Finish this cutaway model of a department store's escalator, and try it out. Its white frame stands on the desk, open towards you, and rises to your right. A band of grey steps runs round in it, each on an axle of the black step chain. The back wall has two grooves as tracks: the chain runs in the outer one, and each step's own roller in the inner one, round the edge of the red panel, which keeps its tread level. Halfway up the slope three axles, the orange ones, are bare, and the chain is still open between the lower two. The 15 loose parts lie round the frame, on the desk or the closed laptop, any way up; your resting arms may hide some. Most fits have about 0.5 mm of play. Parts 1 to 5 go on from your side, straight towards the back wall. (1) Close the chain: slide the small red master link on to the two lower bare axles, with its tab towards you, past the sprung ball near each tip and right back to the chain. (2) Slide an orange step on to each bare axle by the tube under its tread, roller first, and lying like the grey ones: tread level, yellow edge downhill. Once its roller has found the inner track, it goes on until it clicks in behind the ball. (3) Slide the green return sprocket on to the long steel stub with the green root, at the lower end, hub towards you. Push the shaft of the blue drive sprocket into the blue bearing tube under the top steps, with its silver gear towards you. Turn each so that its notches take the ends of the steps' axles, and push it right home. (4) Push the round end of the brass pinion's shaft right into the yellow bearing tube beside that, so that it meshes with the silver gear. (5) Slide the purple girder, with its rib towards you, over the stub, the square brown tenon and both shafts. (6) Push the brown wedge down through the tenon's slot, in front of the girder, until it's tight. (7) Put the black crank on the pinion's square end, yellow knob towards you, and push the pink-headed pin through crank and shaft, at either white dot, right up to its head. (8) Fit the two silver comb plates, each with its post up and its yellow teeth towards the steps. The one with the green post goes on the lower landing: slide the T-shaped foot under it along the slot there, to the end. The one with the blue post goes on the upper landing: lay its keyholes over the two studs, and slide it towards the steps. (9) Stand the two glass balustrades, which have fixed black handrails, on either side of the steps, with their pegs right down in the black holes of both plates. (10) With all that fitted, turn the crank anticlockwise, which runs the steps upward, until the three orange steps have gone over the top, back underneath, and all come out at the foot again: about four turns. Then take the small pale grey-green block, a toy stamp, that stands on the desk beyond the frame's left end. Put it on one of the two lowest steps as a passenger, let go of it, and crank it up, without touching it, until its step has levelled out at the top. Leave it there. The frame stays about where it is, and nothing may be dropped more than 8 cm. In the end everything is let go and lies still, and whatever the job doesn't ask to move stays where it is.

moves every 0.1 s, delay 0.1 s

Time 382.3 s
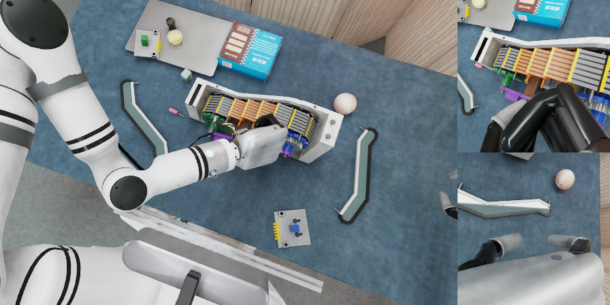C575 R612634268477581554530453583031e581582157 L514642296487584552598520492016e446561300

L506521477504515511490e518500495
L506518479502513509490
L504513486502509507490
L503511489502507506490
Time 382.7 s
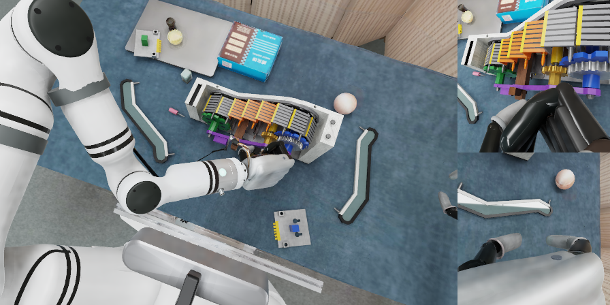C575 R612634268477581554530453583031e581582157 L517648289486580558591533476016e453560298

L502511490502507506490
L501510490502506505490
L501509492501505504490
L500507494501504503490
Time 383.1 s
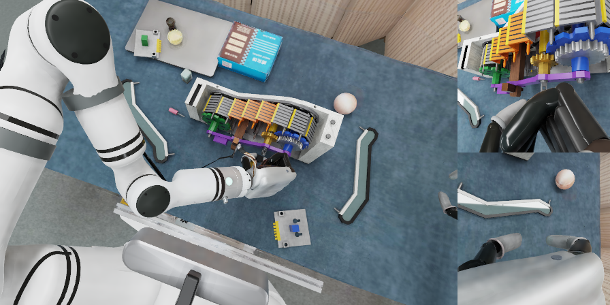C575 R612634268477581554530453583031e581582157 L518651285486578561587539469016e457559297

L501506498501502502490
L502508499
L503508499500501502490
L503508498
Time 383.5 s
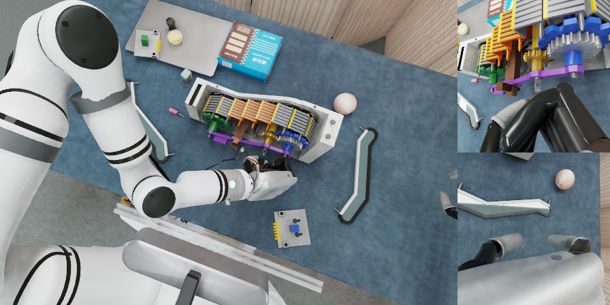C575 R612634268477581554530453583031e581582157 L519654285486577562585542468016e459560296

L501505499e499504501
L500503499e497504502
L499502499
L499501499
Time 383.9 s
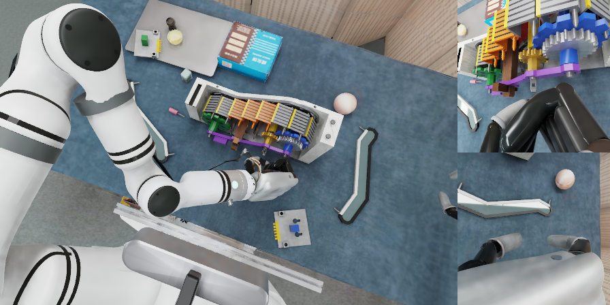C575 R612634268477581554530453583031e581582157 L520654285486577562585542467016e459561296

L499501499
L499502499
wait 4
L501500502499500502490
L501500504499499504490
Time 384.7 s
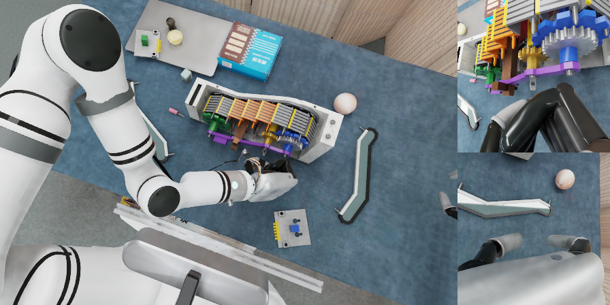C575 R612634268477581554530453583031e581582157 L519655285485577561584543467016e460560296

L502498506499498504490
L502499505498498504490
L502499505
L503498505
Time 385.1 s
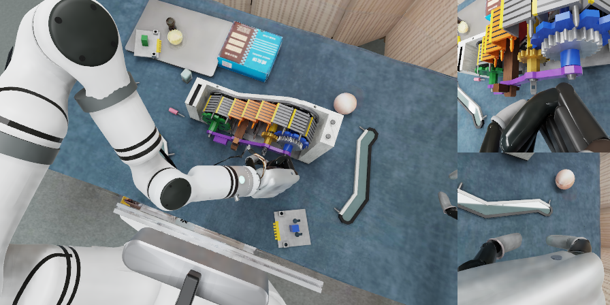C575 R612634268477581554530453583031e581582157 L520655287479578560582547467016e461556295

L502499504
L502499504
L502499503
L502498503
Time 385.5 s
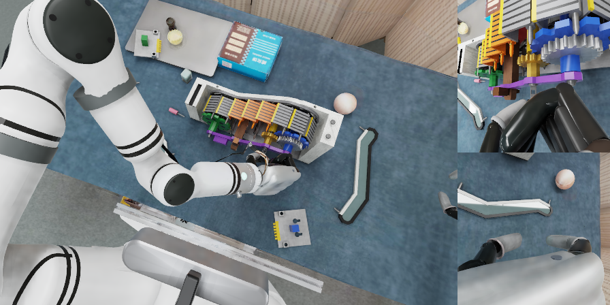C575 R612634268477581554530453583031e581582157 L520655287479578559582547467016e461555295

L502498504
L502498505
L502498505
L502498505
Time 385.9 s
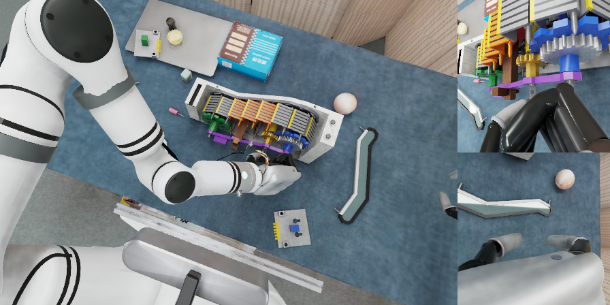C575 R612634268477581554530453583031e581582157 L520656287479578559582547466016e460555295

L502498505
L502497505
L502497505
L502498505
L502498505
L502498505
L500500500500500500490
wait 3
L499500499
L499500497
L499500497
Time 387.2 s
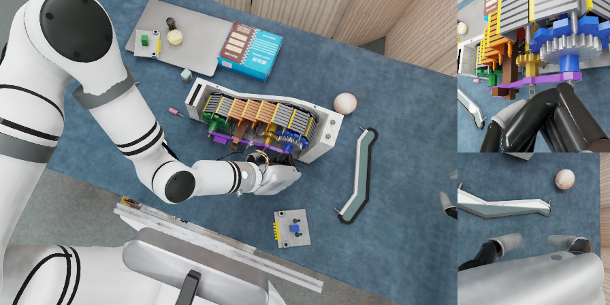C575 R612634268477581554530453583031e581582157 L520655287479578559582547467016e460555295

L499500497
L499501497
L499501497
L499501497
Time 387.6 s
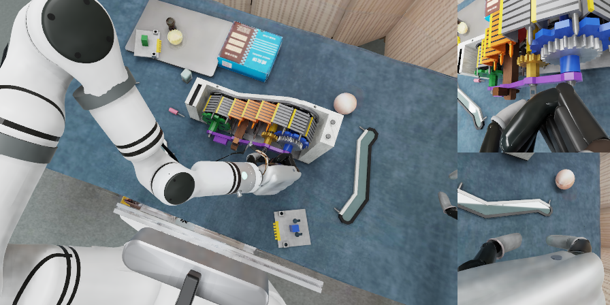C575 R612634268477581554530453583031e581582157 L520655287479578559582547467016e460555295

L499501497
L499501498
L499501498
L499501498
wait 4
L500497500501500499490
L500495500
L500496500
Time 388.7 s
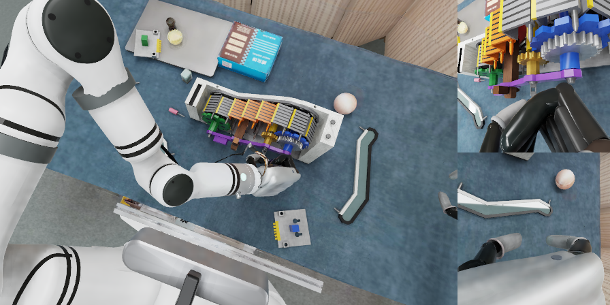C575 R612634268477581554530453583031e581582157 L520655286480578559582547467016e460555295

L501498502
L501498502
L501498502
L501499502
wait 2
L501500502
L502500504
